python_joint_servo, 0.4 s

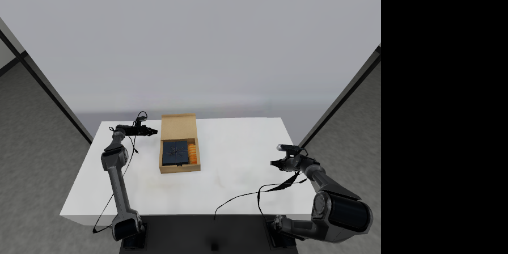R joints -22 82 -37 8 26 -16, 282 -389 172, 42 -8 -90, 17 99 -1, 7. L joints 17 151 -120 -63 64 71, 568 303 106, 42 -70 -57, 53 70 -47, 8. Camera -123 48 966, 64 2 -76, 0 -100 -3
right.servo_j([-0.380, 1.438, -0.637, 0.140, 0.452, -0.284])
right.gripper.move(0.007)
left.servo_j([0.303, 2.633, -2.094, -1.091, 1.111, 1.243])
left.gripper.move(0.008)

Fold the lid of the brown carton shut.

left.servo_j([0.310, 2.887, -2.348, -1.277, 1.124, 1.150])
